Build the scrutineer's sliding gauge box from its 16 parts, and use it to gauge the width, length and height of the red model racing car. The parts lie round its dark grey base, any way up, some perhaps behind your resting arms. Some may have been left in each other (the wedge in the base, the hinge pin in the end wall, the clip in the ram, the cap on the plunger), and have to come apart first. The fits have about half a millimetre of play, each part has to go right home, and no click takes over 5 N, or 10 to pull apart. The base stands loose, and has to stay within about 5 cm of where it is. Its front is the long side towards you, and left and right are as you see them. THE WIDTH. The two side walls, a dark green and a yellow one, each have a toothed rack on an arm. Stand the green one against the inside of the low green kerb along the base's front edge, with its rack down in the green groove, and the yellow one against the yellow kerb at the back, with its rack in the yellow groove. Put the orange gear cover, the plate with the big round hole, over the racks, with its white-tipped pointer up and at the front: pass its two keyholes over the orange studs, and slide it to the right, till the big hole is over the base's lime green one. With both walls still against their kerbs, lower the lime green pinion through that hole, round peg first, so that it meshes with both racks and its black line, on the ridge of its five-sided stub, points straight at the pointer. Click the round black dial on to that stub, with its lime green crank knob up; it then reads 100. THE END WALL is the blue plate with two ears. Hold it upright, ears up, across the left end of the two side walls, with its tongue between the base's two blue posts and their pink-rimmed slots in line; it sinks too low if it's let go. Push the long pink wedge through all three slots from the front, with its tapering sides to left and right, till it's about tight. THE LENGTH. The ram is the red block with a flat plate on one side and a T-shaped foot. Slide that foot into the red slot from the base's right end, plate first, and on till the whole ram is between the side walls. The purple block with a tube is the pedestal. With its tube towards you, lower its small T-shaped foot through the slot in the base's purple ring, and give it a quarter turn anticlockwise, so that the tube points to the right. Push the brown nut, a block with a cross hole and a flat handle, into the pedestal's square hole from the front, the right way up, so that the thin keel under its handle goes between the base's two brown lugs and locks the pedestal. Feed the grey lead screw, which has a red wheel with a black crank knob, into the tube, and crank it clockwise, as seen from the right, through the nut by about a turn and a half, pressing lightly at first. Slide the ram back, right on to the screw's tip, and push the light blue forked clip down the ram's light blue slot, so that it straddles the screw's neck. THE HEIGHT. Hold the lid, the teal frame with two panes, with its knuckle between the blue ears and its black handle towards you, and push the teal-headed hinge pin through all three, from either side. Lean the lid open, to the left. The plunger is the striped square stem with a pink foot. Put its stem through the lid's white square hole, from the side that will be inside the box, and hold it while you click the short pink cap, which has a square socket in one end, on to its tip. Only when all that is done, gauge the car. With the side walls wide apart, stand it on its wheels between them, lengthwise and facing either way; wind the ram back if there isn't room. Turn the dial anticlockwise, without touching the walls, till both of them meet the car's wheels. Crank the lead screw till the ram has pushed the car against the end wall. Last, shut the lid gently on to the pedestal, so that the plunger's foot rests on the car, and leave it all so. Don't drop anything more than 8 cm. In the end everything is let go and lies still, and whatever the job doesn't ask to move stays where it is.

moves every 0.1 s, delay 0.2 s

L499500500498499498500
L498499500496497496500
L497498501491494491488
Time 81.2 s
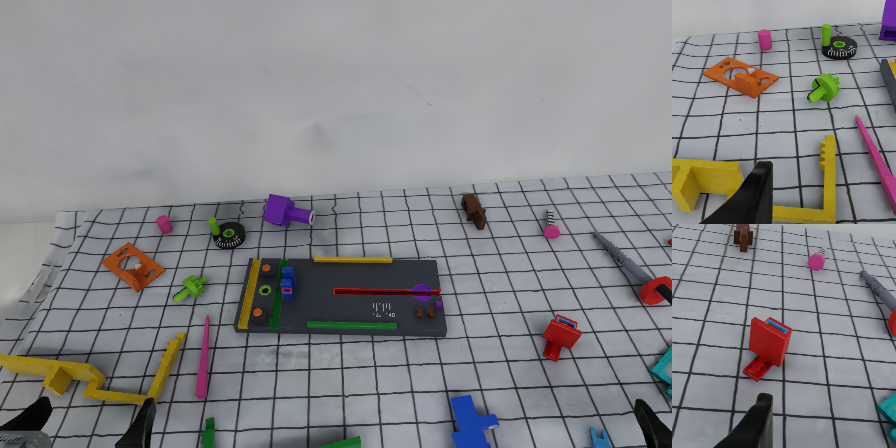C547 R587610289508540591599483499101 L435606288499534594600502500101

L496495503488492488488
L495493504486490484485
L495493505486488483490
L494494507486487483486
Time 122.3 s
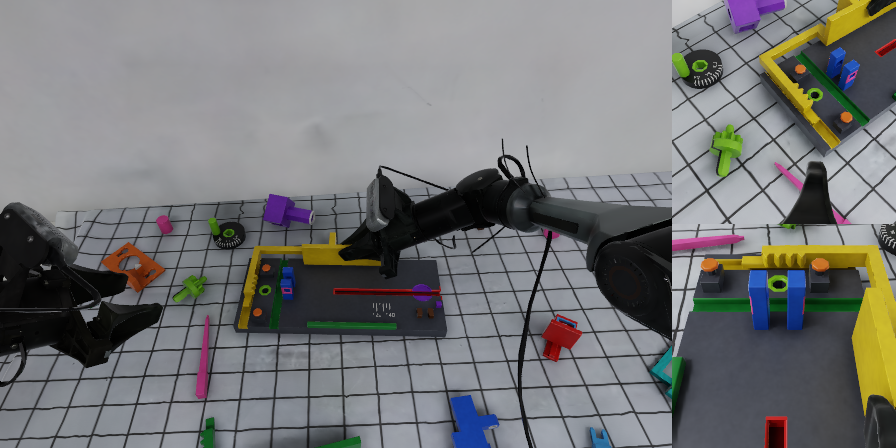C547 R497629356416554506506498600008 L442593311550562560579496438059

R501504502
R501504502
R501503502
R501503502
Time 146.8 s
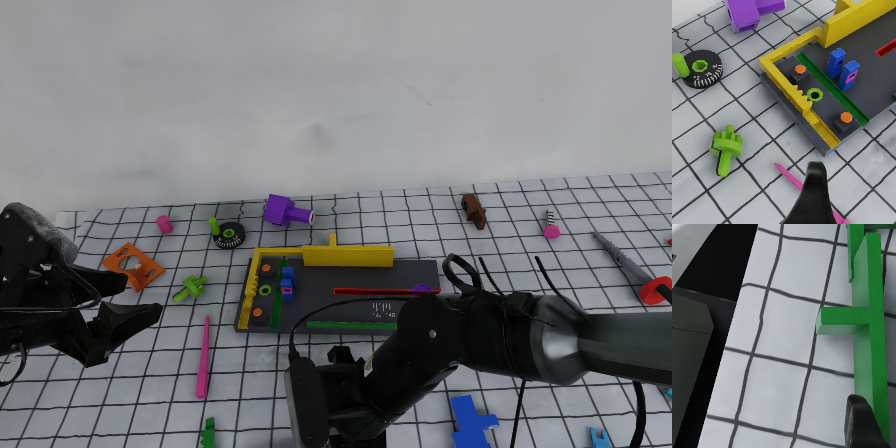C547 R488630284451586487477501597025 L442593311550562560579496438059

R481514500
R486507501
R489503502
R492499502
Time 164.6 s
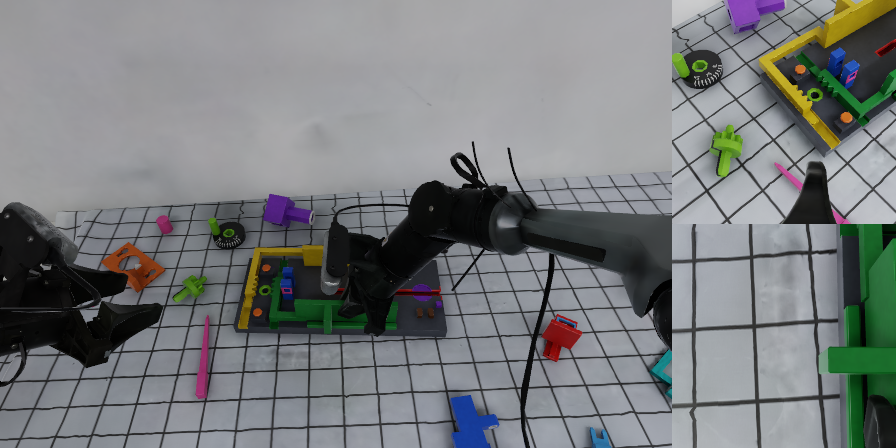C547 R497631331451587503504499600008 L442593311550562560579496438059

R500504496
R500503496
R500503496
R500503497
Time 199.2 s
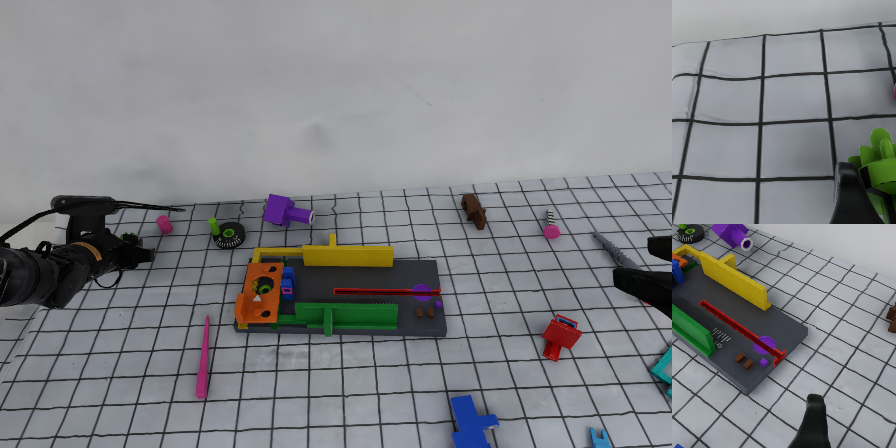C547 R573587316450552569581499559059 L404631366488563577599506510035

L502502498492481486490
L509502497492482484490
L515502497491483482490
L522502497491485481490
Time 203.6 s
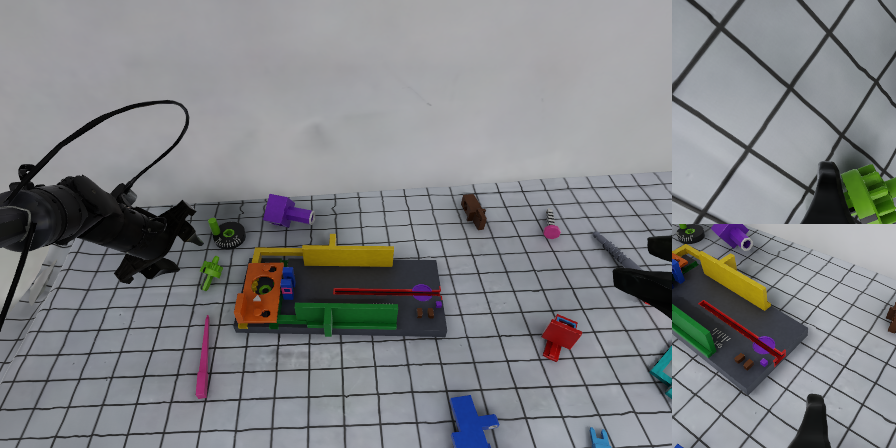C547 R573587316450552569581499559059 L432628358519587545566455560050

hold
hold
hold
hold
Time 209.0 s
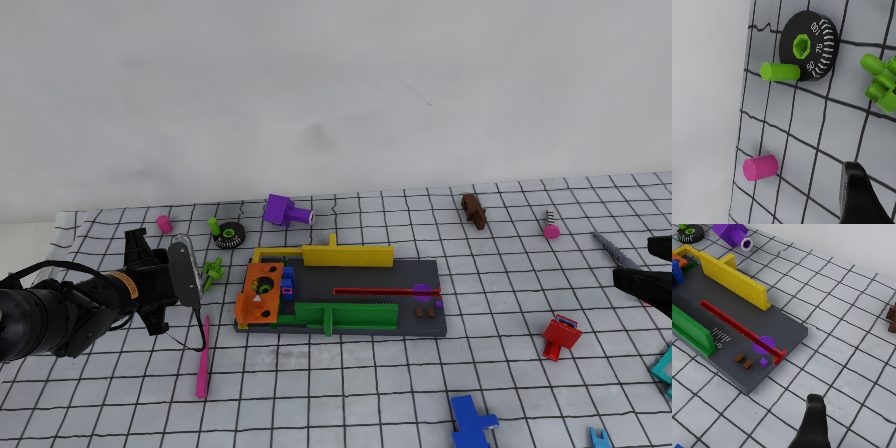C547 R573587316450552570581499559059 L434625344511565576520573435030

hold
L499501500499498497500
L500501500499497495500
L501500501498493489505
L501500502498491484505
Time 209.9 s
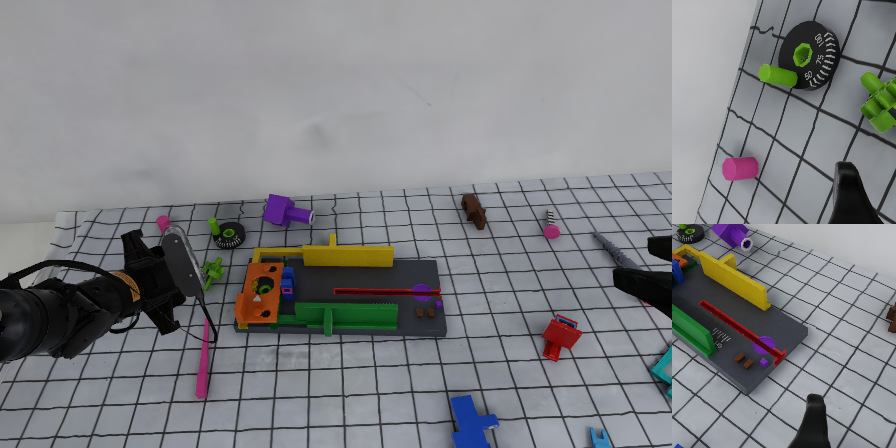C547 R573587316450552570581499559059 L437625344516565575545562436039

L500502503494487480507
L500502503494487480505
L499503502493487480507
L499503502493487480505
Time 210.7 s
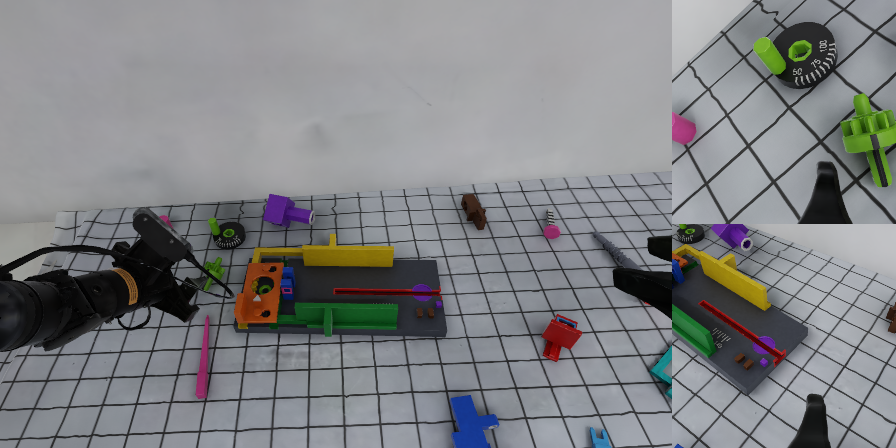C547 R573587316450552570581499559059 L439625344523566571581527448052

L497505500491487482500
L497505500490486483500
L496504500492489487500
L496504500494491490500
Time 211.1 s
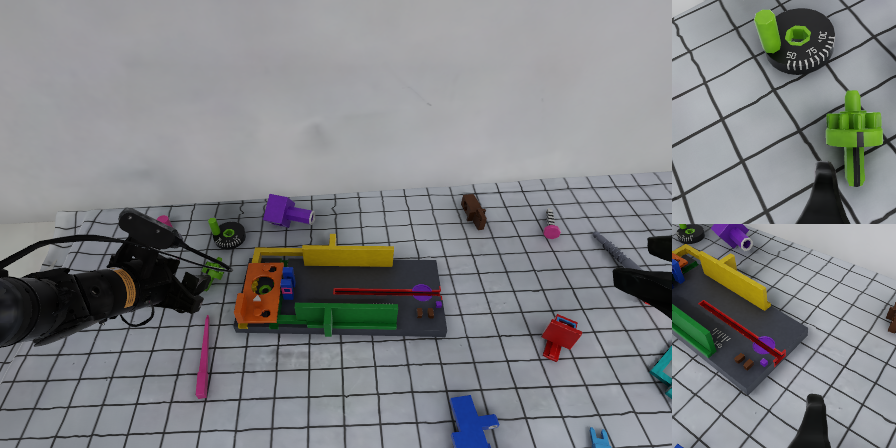C547 R573587316450552570581499559059 L440626344527568568592502461052

L495503501497495495500
L495502502498497498500
L495502503
L495501503
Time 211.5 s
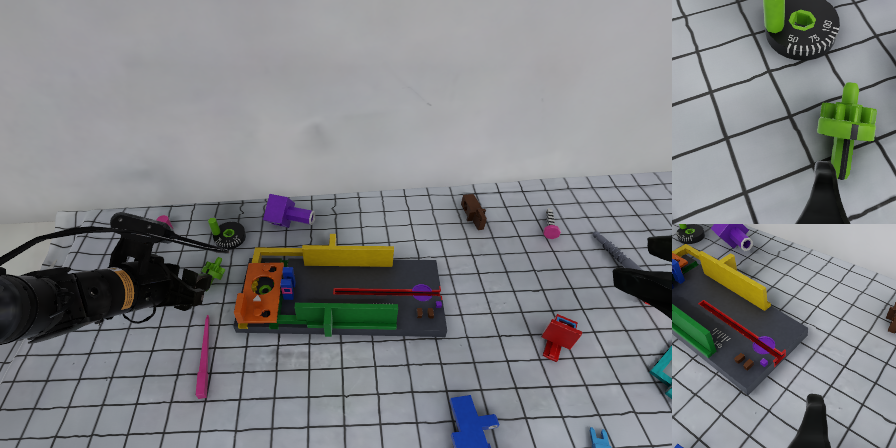C547 R573587316450552570581499559059 L440626343528569567594495466052

L495501503
L495501503
L495501502
L496501501
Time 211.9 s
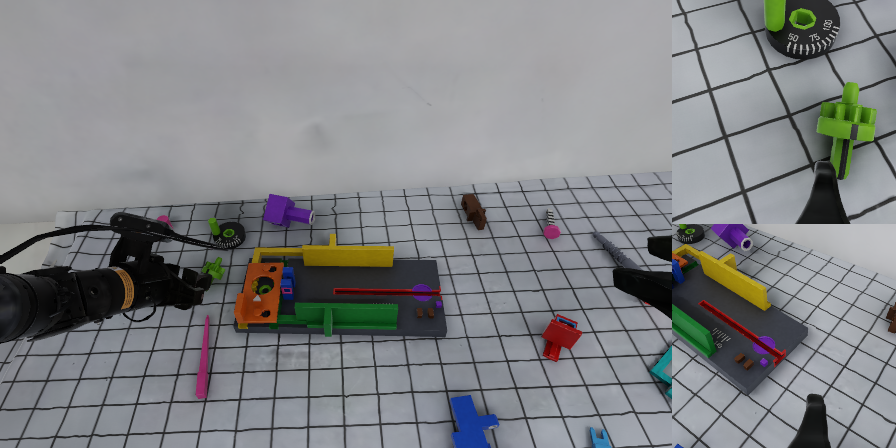C547 R573587316450552570581499559059 L439626344528569567594494467052

L497501501
hold
hold
hold
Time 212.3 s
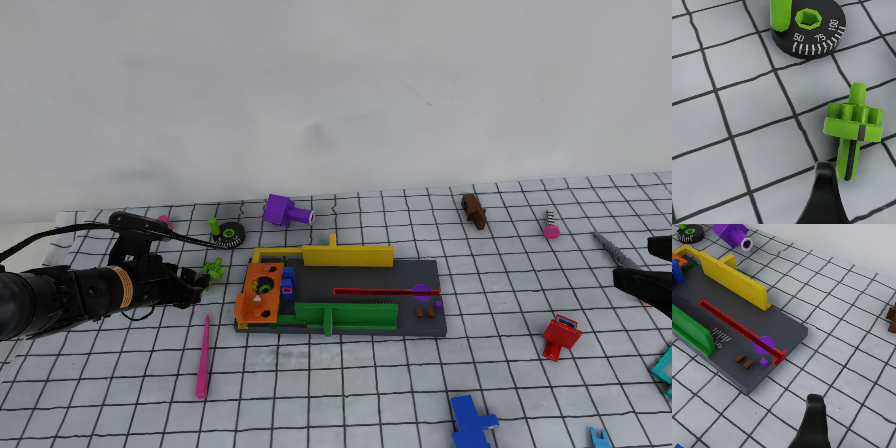C547 R573587316450552570581499559059 L439626344528569567594494467052

hold
L501505505500503504500
L504509510499506508500
L507518518499508511500
L511523523499509512500
L510518516500507508500
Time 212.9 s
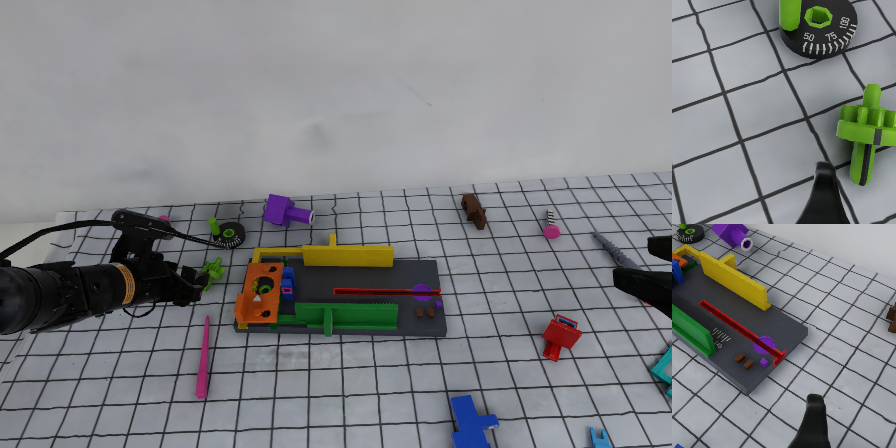C547 R573587316450552570581499559059 L439630348525572565593501463052

L509516515500503504500
L508515515
L508512513
L507508508
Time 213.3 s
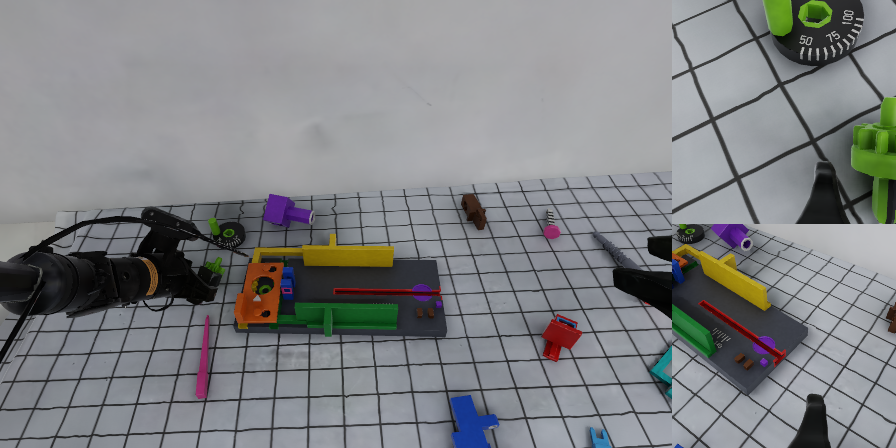C547 R573587316450552570581499559059 L440636353523574563591506459052

L506504506
L505502504
L505500502
L504500501
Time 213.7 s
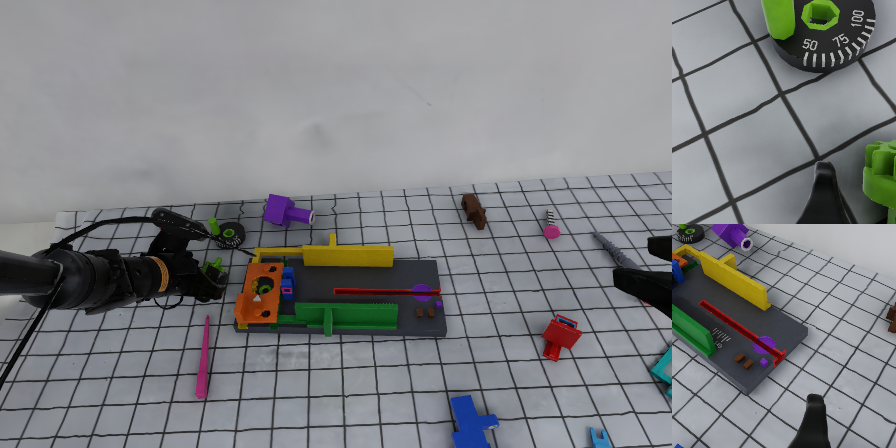C547 R573587316450552570581499559059 L441639355523574563591506460052

L504499500
L504499500501501500460
L504499500501501500460
L504499500500501499462
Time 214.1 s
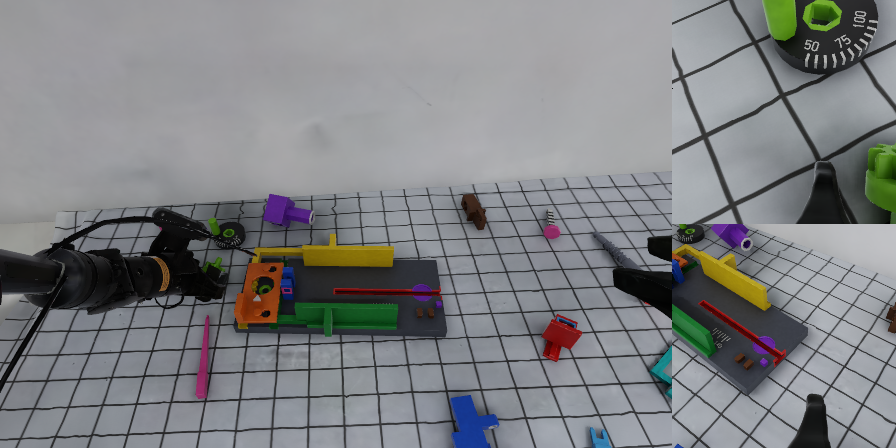C547 R573587316450552570581499559059 L441639355523574563591506459037

L503500500500501499466
L502500499500500499466
L502500500500501500466
L502494500
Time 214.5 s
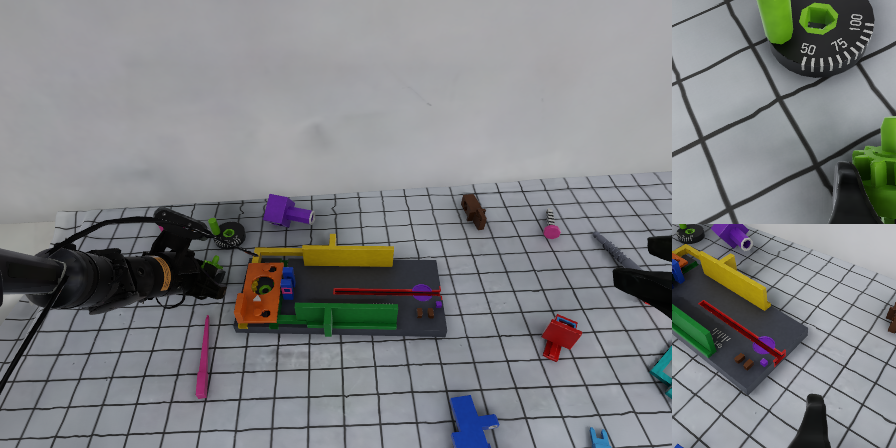C547 R573587316450552570581499559059 L442639355523574563591506459035

L501488499
L500479500
L499471501
L497476502
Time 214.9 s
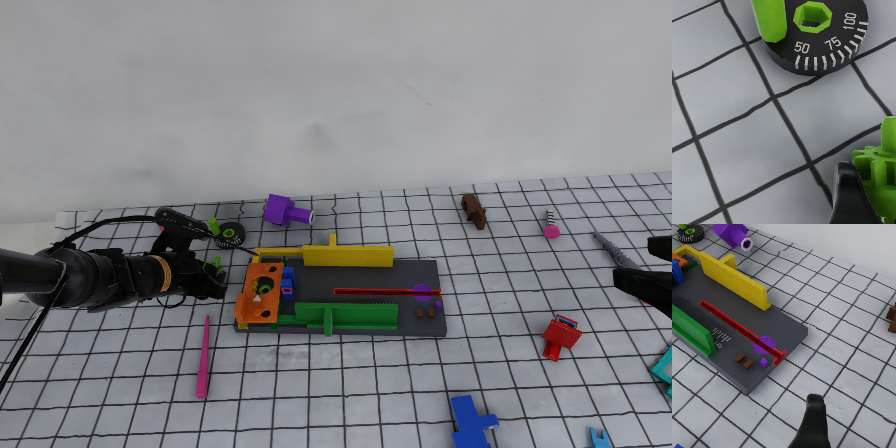C547 R573587316450552570581499559059 L443636354525575562591505458035

L496484502
L496492502
L496493502
L496493503
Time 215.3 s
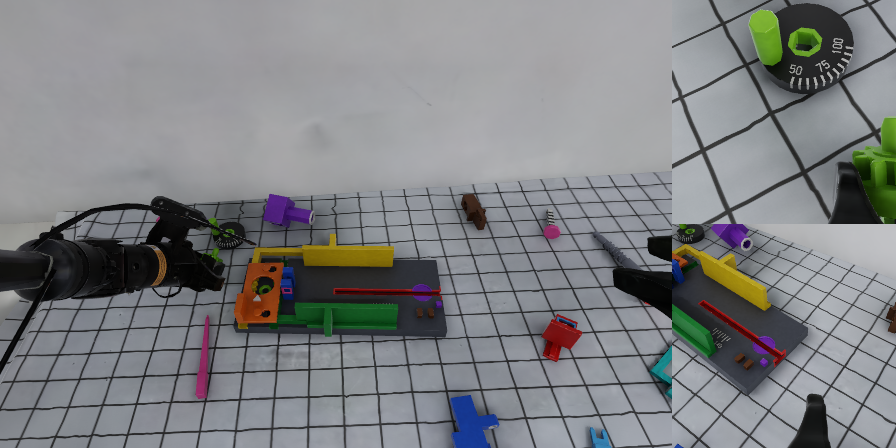C547 R573587316450552570581499559059 L443633354525575562590505457035

L496493503
L496494502
L497496502
L498498501
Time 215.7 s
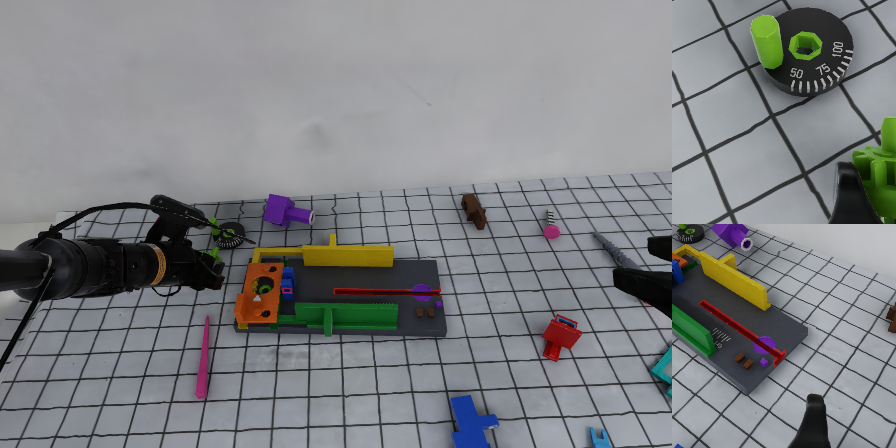C547 R573587316450552570581499559059 L443632355525574562590505457035

hold
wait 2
L503497501502501502490
L507495502503502504490
L515489504506506510490
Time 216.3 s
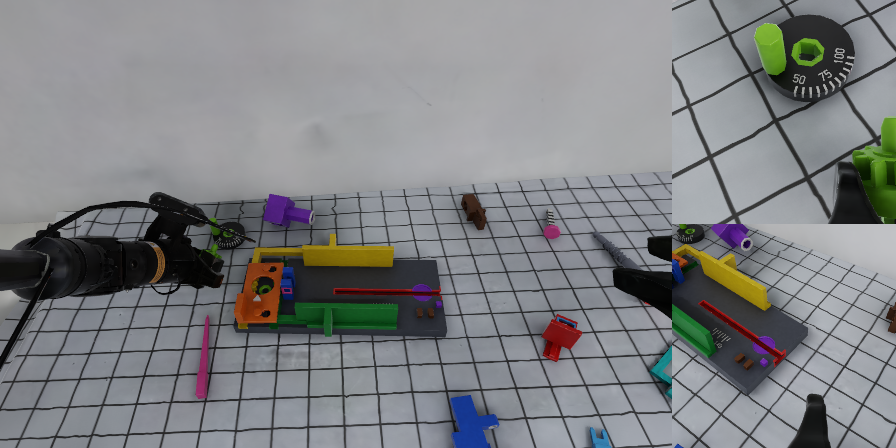C547 R573587316450552570581499559059 L442631355524573564590507458035

L524486504507509514490
L530483503508511518490
L531481502508512519490
L531480499508512520490
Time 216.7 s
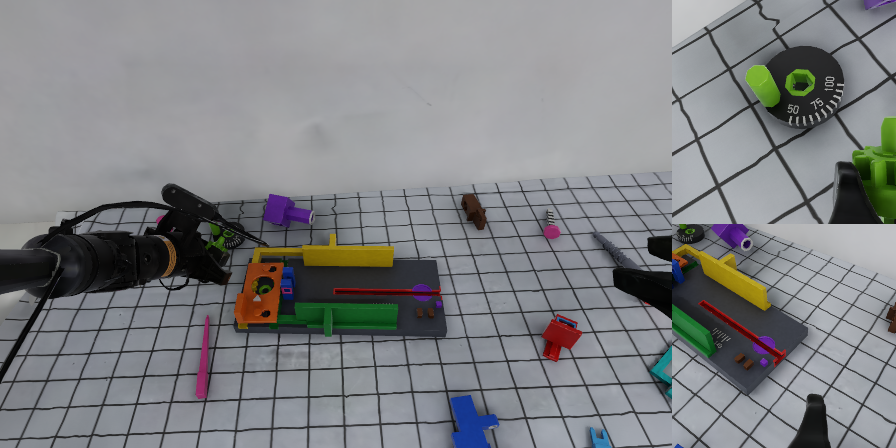C547 R573587316450552570581499559059 L449626357519572567583525450035

L532479496508512520490
L532480492507512520490
L533480489506513521490
L532482484504513521490
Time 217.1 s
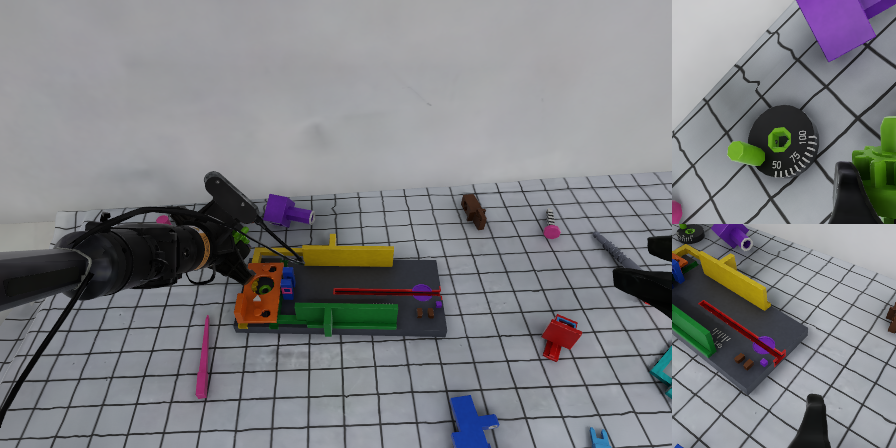C547 R573587316450552570581499559059 L460619355513568572568547443035

L532484480502513521490
L531485475501513521490
L531486472500513521490
L529487469499514520490
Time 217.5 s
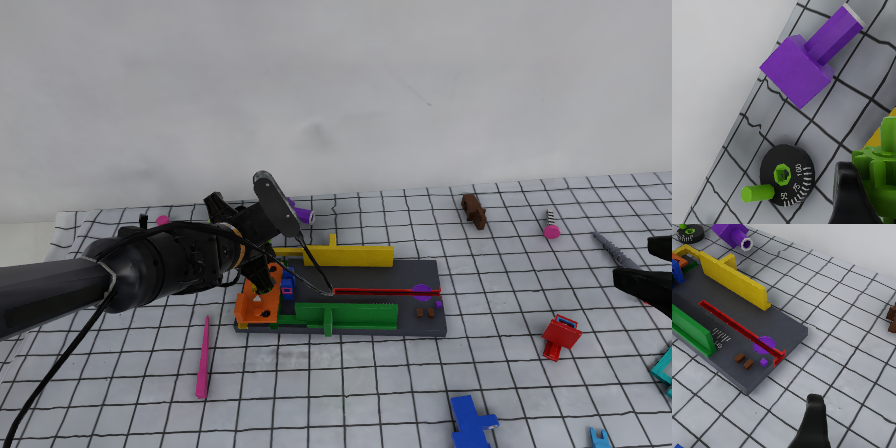C547 R573587316450552570581499559059 L469614350509568573548561437035

L528489466498514520490
L519494476498510513490
L517495474497510513490
L518496469496511514490
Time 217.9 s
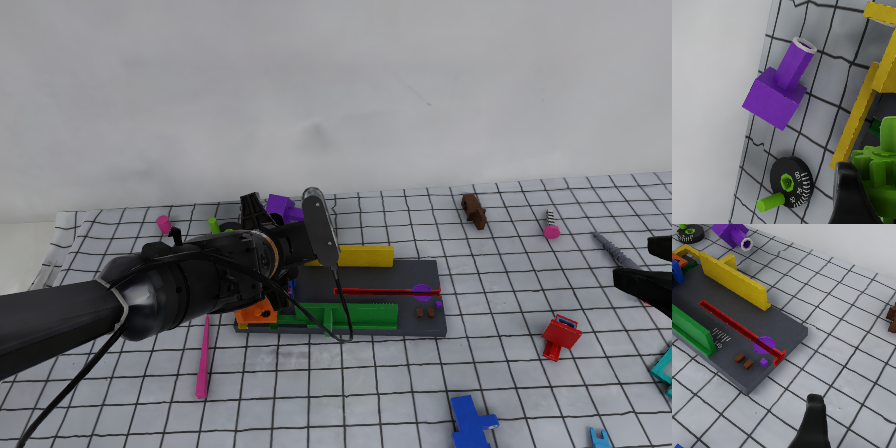C547 R573587316450552570581499559059 L477610340505570571524568431035

L515497475496509512490
L515502473495510513490
L515506470493511514490
L517514467491514517490
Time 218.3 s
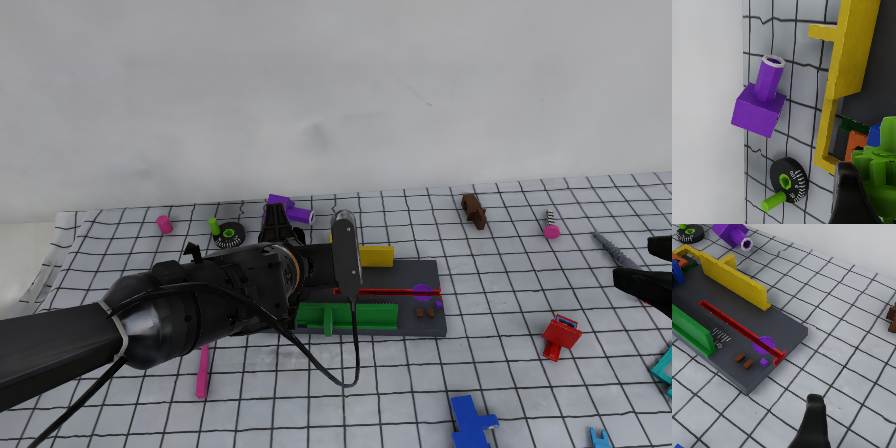C547 R573587316450552570581499559059 L482608333503573568507568427035

L517521467489514518490
L515528469488513518490
L513534470487512520490
L511537469486512520490
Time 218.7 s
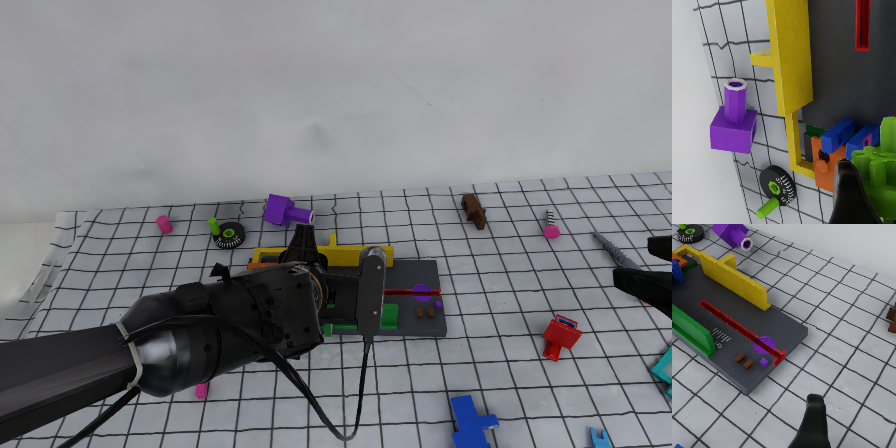C547 R573587316450552570581499559059 L487613321498580560482559421035

L509536468486512520490
L508534467486512520490
L507533467486513520490
L505532466486513520490
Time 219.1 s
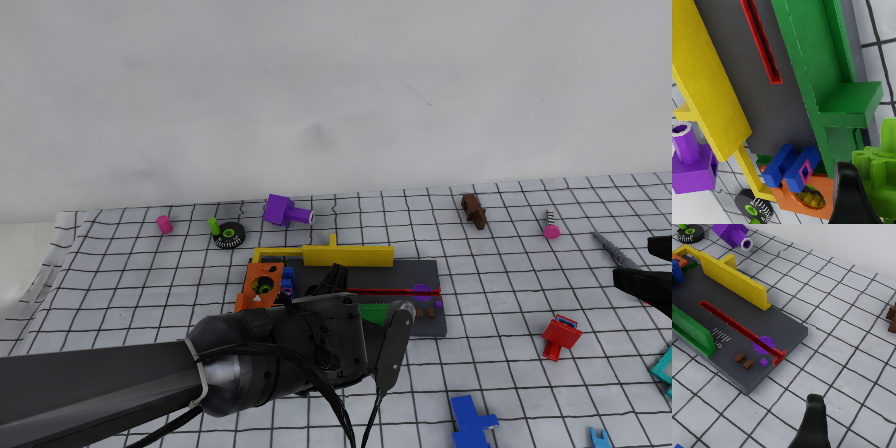C547 R573587316450552570581499559059 L490622312487586549461542418035

L503531466487513520490
L501532473490510516490
L500534480492507512490
L499531489495504507490
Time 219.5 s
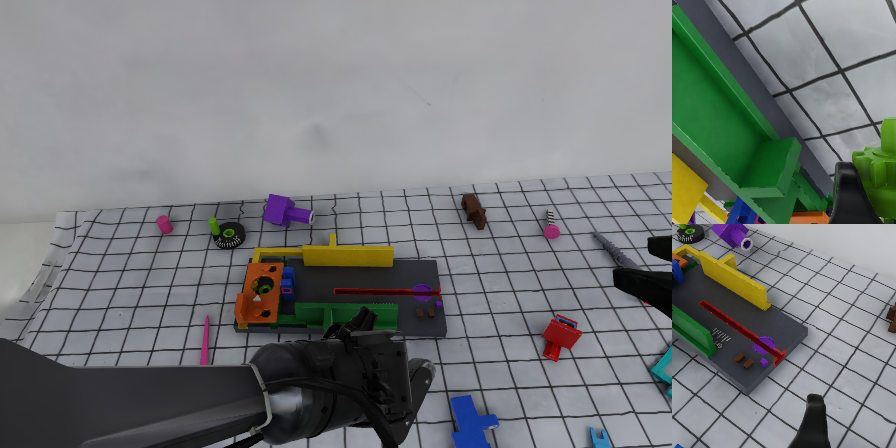C547 R573587316450552570581499559059 L491629304478588542446525420035

L498527493497502504490
L499521494498502502490
L499517495498502502490
L498513496498502502490
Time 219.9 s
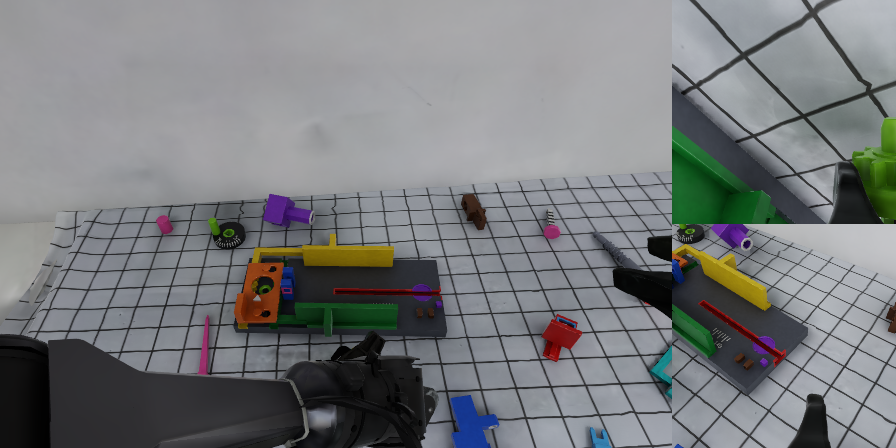C547 R573587316450552570581499559059 L491636302475588540444520420035

L498511496498502502490
L497509496498502502490
L497509496498502503490
L497509496498501503517
